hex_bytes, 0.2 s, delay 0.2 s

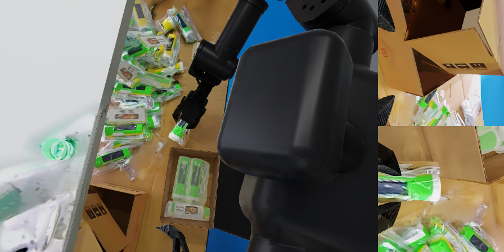R -27 965 236, -35 88 -32, -86 -16 49, 42. L -130 806 -167, -72 58 39, 46 -2 89, 95. Camera 1065, 0 97 23, 100 0 0

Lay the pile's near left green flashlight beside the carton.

6F96F08527E47E97C6B8D800800800800800800000
